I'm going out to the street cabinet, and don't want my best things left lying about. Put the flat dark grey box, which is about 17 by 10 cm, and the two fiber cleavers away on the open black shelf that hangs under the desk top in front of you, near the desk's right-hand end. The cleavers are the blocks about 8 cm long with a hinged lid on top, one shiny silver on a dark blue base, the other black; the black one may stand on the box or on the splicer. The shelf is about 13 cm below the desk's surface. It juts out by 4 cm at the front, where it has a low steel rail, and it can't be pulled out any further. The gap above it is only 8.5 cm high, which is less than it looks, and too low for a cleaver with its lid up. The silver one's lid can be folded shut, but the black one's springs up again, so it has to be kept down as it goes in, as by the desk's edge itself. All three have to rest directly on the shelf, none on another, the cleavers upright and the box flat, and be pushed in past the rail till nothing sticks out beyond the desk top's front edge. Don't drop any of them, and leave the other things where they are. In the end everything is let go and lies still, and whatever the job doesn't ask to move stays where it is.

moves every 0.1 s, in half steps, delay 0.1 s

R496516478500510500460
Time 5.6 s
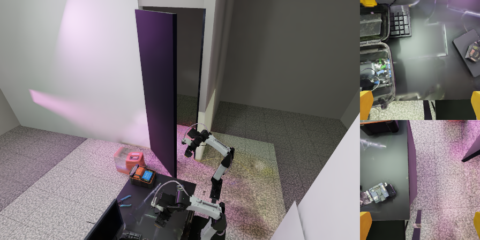C535 R520771513454587517535500594094 L475771384454586519535498594094

R492532456498518498460
R486546428498534500460
R488550416502550502460
R488556412502562504460
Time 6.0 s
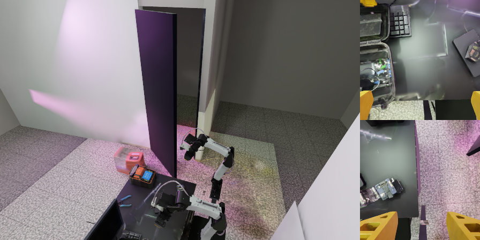C535 R517779502459590516537500593034 L475771384454586519535498594094

R488558418502572504475
R484558424504578508493
R478562424504578508500
R474568422504578508500
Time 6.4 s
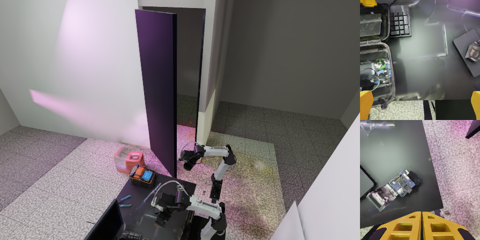C535 R515791483468591525557498582000 L475771384454586519535498594094

R474568418504578510500
R476566416502576510500
R474564414502574512500
R470552416500566514500
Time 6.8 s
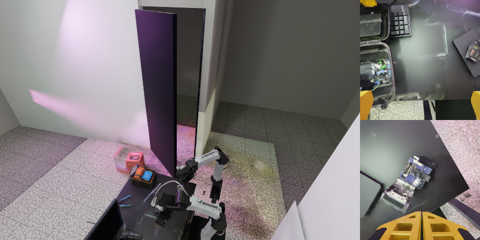C535 R512806466482592535579492561000 L475771384454586519535498594094

R464538418500560518500
R468524434500550518500
R472518444498542518500
R480504466498528516500
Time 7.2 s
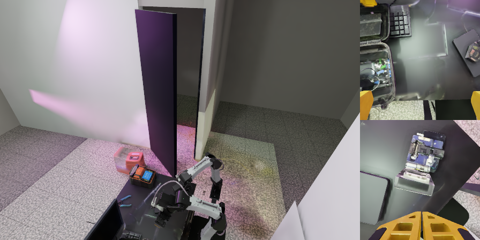C535 R510815454491591541592491539000 L475771384454586519535498594094

R484494480498518514500
R486488488498510510500
R486488490498506508500
R488490490498502506500
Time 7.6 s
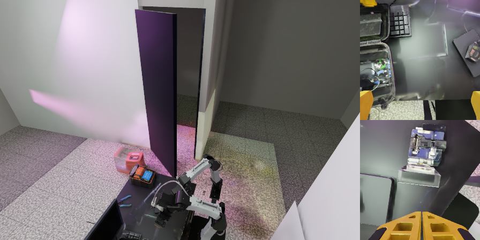C535 R509816452492591542595494530000 L475771384454586519535498594094

R488490490498502506500
R490492492
R494494496
hold
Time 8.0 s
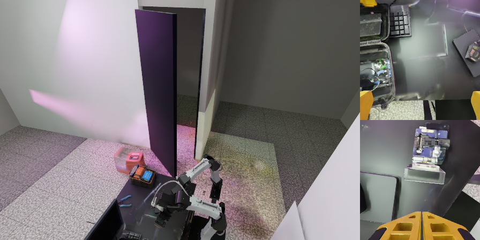C535 R507815450490591541596497529000 L475771384454586519535498594094

hold
hold
R498524502
R496550504502498500500
R498568520
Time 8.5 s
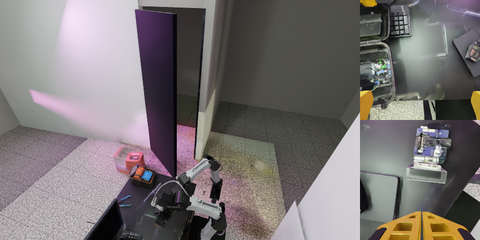C535 R507816450489591540596499529000 L475771384454586519535498594094

R504574540506498494500
R502550562508496494500
R496528584508498494500
R494514592506496496500
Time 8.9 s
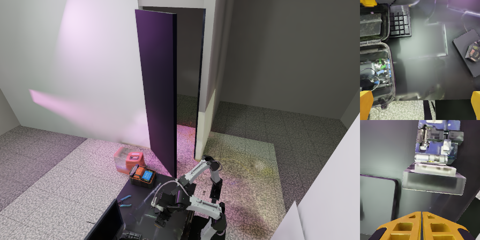C535 R506826453490591540596498529000 L475771384454586519535498594094

R492506590504494500500
R494502588504492500500
R494502586504492500500
R498508580506494500500
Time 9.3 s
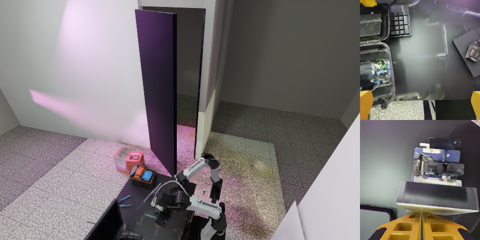C535 R503829465491591540596498528000 L475771384454586519535498594094

R502512572506494500500
R502512562504494500500
R502510560504494500500
R504502544504494500500
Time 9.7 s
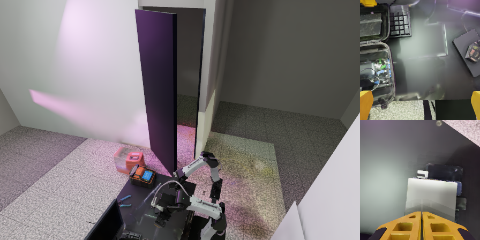C535 R501833474490591540596498528000 L475771384454586519535498594094

R512500530504494498500
R514500520
R514500518
R514500518
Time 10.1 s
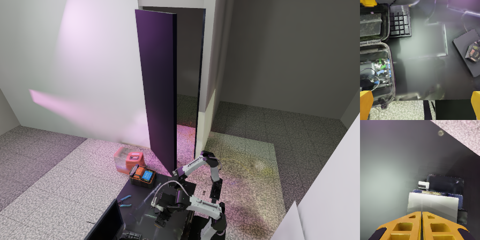C535 R500833476490591541595497530000 L475771384454586519535498594094

R514500518
R510500514
R506498508
R502498504
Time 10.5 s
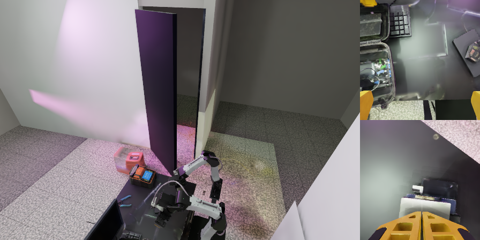C535 R502833478490591541595497531000 L475771384454586519535498594094

hold
hold
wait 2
R502480486502502502540
R506462472506502502540
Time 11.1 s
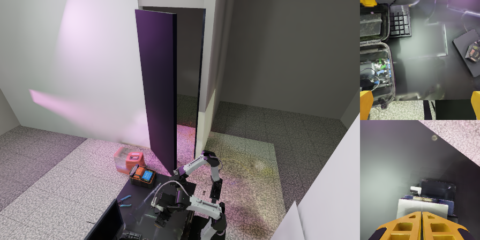C535 R502833479490590541595496531008 L475771384454586519535498594094

R508462456518502510540
R498464438530502522540
R498470440534504524540
R498476450536508526526
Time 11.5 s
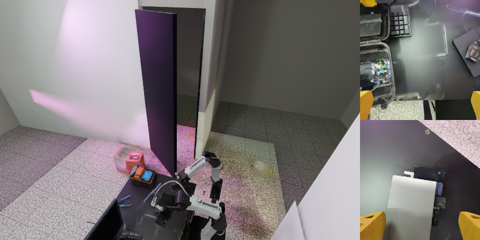C535 R506830474490587548594492533067 L475771384454586519535498594094

R492486464530510522511
R492492470526510520500
R488494478518508516500
R486494484510506514500
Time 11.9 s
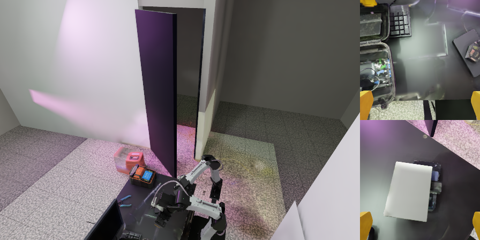C535 R509828467484577562595494531093 L475771384454586519535498594094

R486496488506504508500
R488498488504502506500
R488500486
R488500486
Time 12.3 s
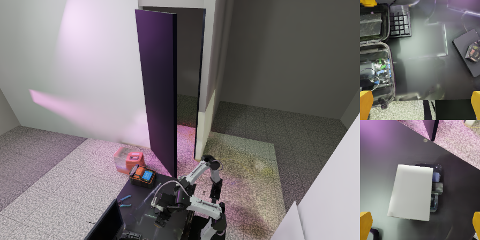C535 R508827467483574564596497529093 L475771384454586519535498594094

R492502490
R496500494
hold
hold
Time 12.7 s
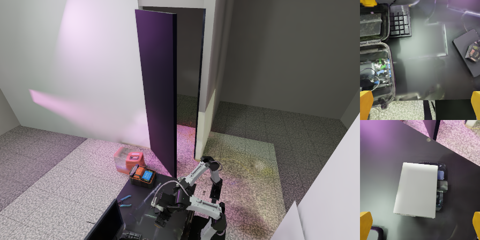C535 R507827466482574565596498528093 L475771384454586519535498594094

hold
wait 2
R498518504508498500500
R496536510514498502500
R496558518520500504500
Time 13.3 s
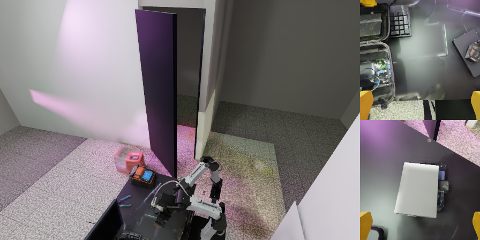C535 R506828466481572567596498529093 L475771384454586519535498594094

R500570526526500504500
R504570534528500502500
R504562536526500504500
R504546538520500504500
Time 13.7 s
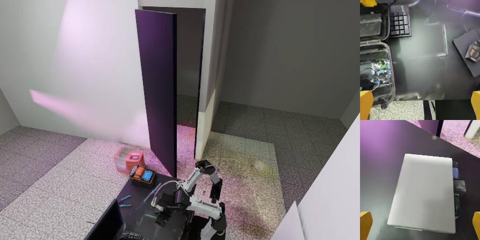C535 R504839468479564574596497529093 L475771384454586519535498594094

R504538540516500504500
R506522532512500500500
R510512528508502496500
R510508524506502496500
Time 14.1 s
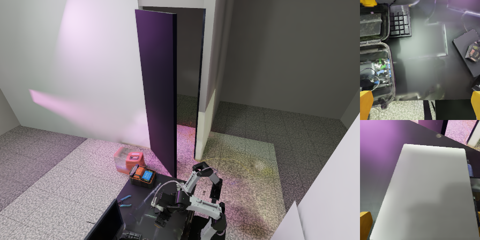C535 R503844470476559577595499531093 L475771384454586519535498594094

R510508522504502496500
R512508520
R512508520
R510506516
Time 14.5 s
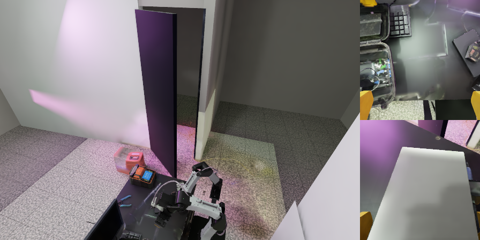C535 R503844470476558578595499530093 L475771384454586519535498594094

R506504510
R502502504
hold
hold
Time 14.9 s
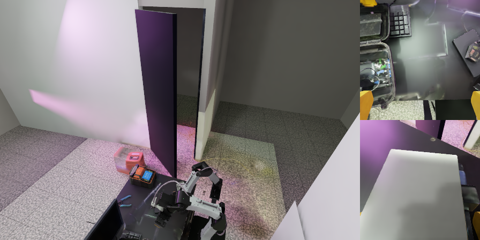C535 R505845472478557579595497529093 L475771384454586519535498594094

hold
R500500500500500500460
R500500500500500500460
R500500500500502500460
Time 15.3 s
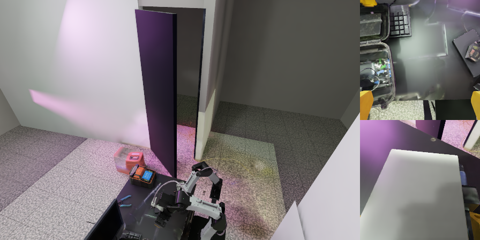C535 R504845472478557579595496530073 L475771384454586519535498594094

R500500498498502502460
R500500498498502502460
R500500498498502502460
hold
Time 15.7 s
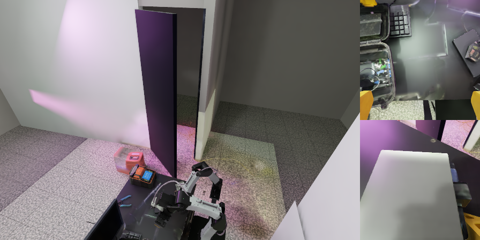C535 R505845473477557579595496530058 L475771384454586519535498594094

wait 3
R500474498
R500446498
R506414488496492502490
R500382476494482510490
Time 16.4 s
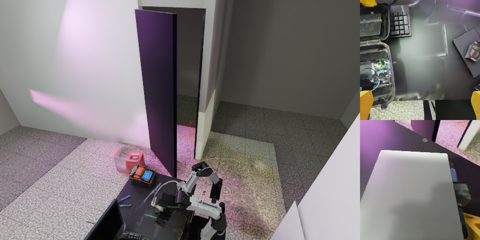C535 R508844473483558580596490528057 L475771384454586519535498594094

R508388460492466514490
R526414450494452510490
R548446446498442502490
R556458450500440498490
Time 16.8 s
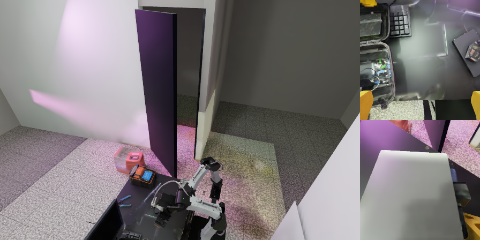C535 R512832468470563571591498540057 L475771384454586519535498594094

R554458450500440498490
R552456448500442500490
R550462446500442502490
R552468444500442504490
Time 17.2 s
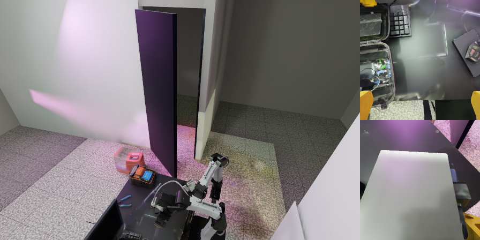C535 R523829459454568557576497565057 L475771384454586519535498594094

R554476442502442504490 L502520516502506502500
R554482438502442506490 L502540532504510506500
R554486436504444506490 L508568556508518510500
R554488436502444506490 L516580574510524514500
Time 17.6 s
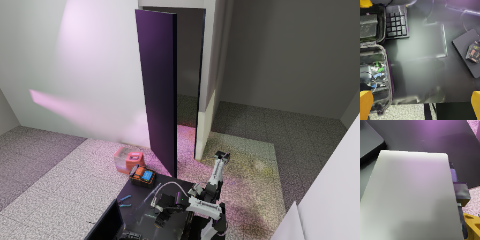C535 R534829449441570540554497584057 L474776387453585521539498592094

R554488434500444508490 L522588582514526514500
R554490436500444508490 L522592584514526512500
R546518446500452512490 L522596584516526510500
R536548456500460514490 L520598586516526510500
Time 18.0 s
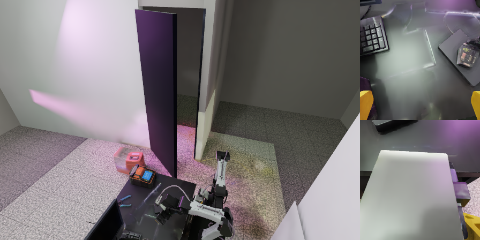C535 R544830440434571524531497595057 L475790398448580531551499586094

R516578486506474518490 L522598584514526510500
R500596508512488522490 L524598584514526510500
R488594524512496526490 L524596582514526508500
R482588528510500528490 L524596580512526508500
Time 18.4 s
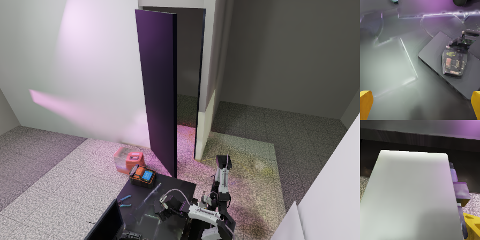C535 R549848435430570513517499598057 L477809414447571547565499576094

R478572534508506530490 L522594572510524504500
R476562542508510532490 L524594564508524500500
R476544538506508530490 L520576550506520500500
R476530534504508530490 L520562542504516500500
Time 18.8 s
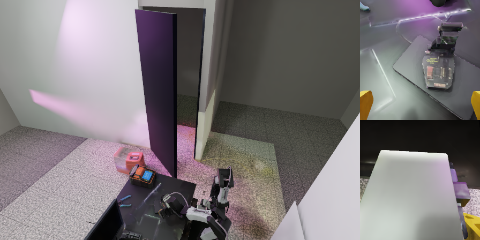C535 R549864440428566519523497597057 L478821425448564557574500568094

R478504518502502526490 L516538526502512498500
R480486504500498522490 L514522514500508496500
R482476490498494520490 L508508508
R482476490500492520490 L508504508
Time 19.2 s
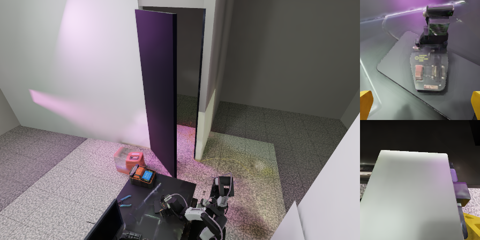C535 R548871445426562525529496596057 L479829429451563560577500564094

R484476490500492518490 L508504508
R484478490500492518490 L508504508
R486480492502492516490 L508504508
R488484494502494512490 L506504504
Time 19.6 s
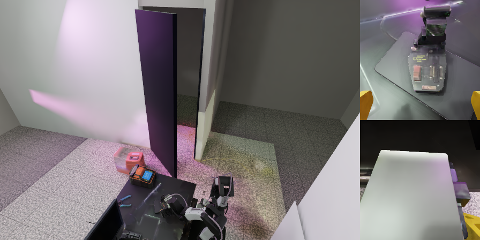C535 R547870445423560524528497596057 L480829430452563561578499563094

R492488496500496508490 L502502502
R496494496
R500496498
hold
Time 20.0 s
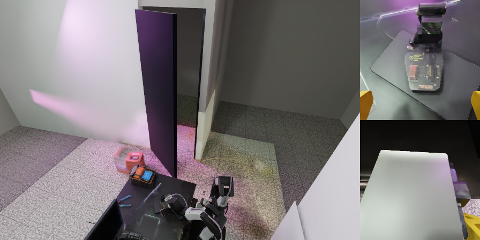C535 R546868444420556523527499596057 L481829430453563561578499562094

hold
hold
R498510508502498500490
R494520518
R486524532508502500490
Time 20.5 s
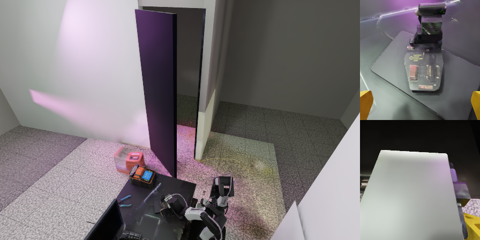C535 R546869443420556521526502596057 L481829430453563561579499562094

R480522548514504498490
R468514554514512498490 L494508508506498504500
R460506556514516498490 L488518516510498508500
R458502554514518500490 L488538520514498510500
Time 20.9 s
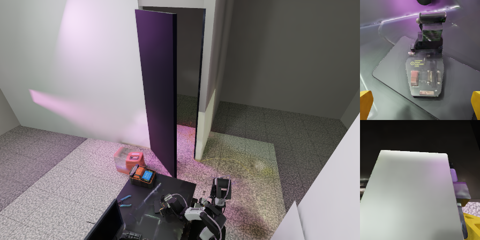C535 R543872447421557522529503596057 L479829431451561563579499562094

R460502552514516498490 L488552522516498508500
R464504548514516498490 L488558522514498504500
R466504548514514496490 L490560520510496500500
R478512538514510496490 L492552518506498498500
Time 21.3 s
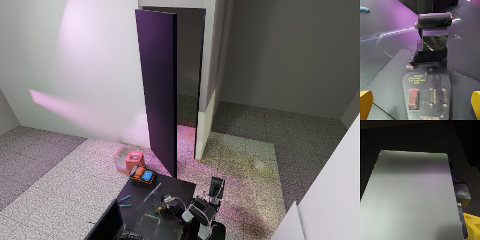C535 R535872453424556533541502591057 L475835437445547569579502561094

R490520528514504496490 L492546516504498496500
R498520518510500496490 L494528508
R496512508 L496510506
R494506506 L494496504
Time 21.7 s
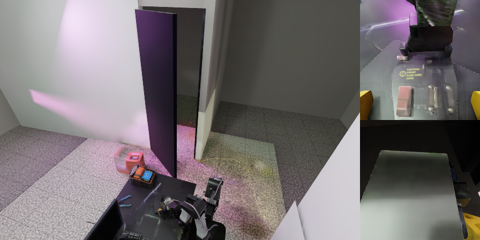C535 R534874457426556537543498590057 L474842438446546570579500561094

R496504508 L494492506
R496504508 L494492506
R498504508 L494494506
R498504506 L494494504
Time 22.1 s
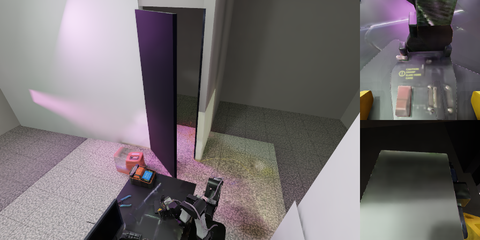C535 R533874457426556537543497590057 L474842438446546570579500561094

R498502502 L494494504
R498502500 L492494504
L492494504
L494496502
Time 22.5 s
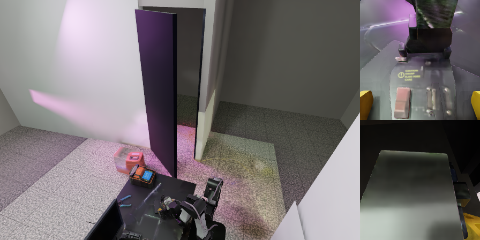C535 R533874458426556538544496590057 L474842439446546570579499561094

hold
hold
hold
R500500500500500502519 L500500498500498500460
R500500500500502502519 L500500498500498500460
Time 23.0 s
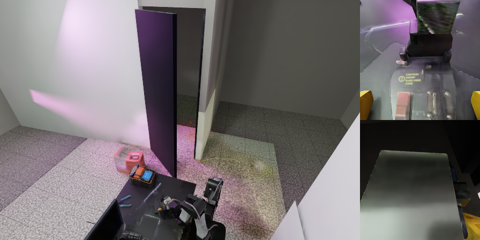C535 R533875458426556538544496590058 L474841439446545571579499562084

R500500500500502500516 L500500500500500500460
R506510496496502494500 L498500498500500500460
R510512498496500492500 L500500498500500500460
R510512500496502492500 L500500498500500500460
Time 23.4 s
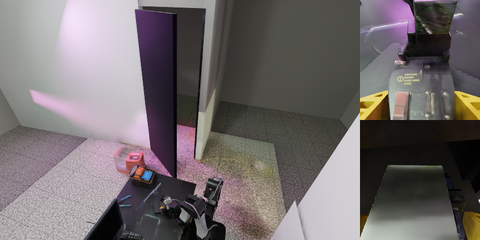C535 R532873458424552539544497590074 L474841439445545571579499562055

R510512500496500492500
R524508490500494488500
R538502482504486486500
R546502470510478488500
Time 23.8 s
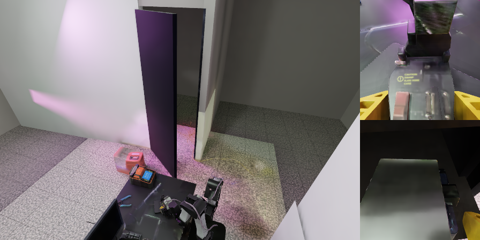C535 R534874459426554540543492590074 L474841439445545571579499562055

R544504454510474492500
R538506454510476496500
R532512462510478498500
R526512478510484500500
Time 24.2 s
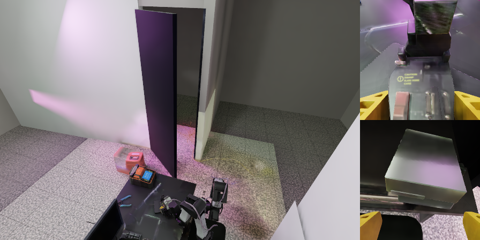C535 R541874453423554534528480594074 L474841439445545571579499562055

R522510486510488500500
R514506490506492500500
R508506492
R504502496
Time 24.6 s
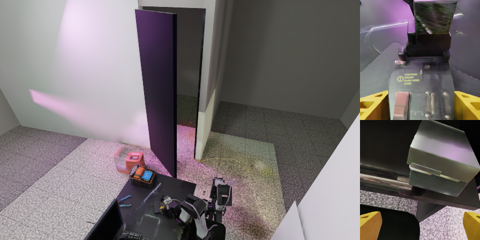C535 R544875451421552532522474594074 L474841439445545571579499562055

R504502500
R504502500
R504502500
hold
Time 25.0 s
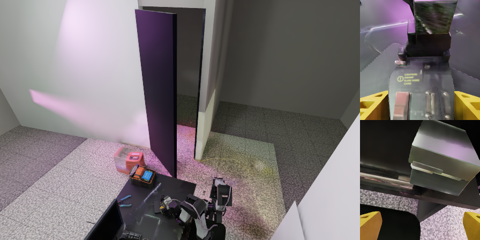C535 R544876451421552532521475594074 L474841439445545571579499562055

hold
hold
hold
hold
R500500500530482488460
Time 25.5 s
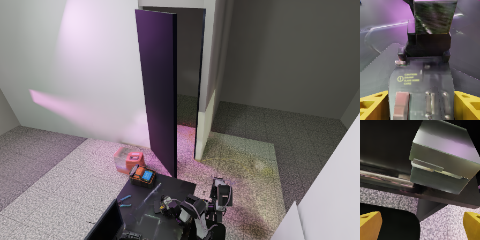C535 R545876451421552532521474594074 L474841439445545571579499562055

R500500500558462478460
R500500498582446468460
R500500498596436462464
R500500498602432460475
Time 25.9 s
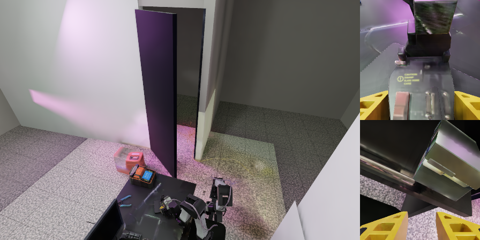C535 R545876451421552532503450587013 L474841439445545571579499562055

R500500498606430460500
R500500496606428458500
R500500496606428458500
R486500506578456468500
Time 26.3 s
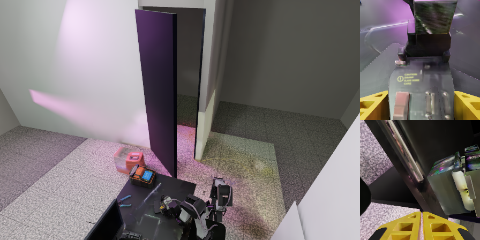C535 R545876451421552532466419548000 L474841439445545571579499562055

R472500514548482480500
R456502524524504490500
R446500530514514496500
R442494538512512498500
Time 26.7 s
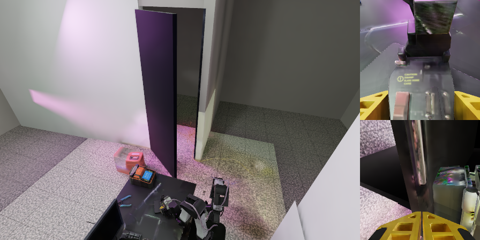C535 R541877453424554538453416526000 L474841439445545571579499562055

R442492542512508500500
R444488544516504500500
R446486548518502498500
R450484548520500498500
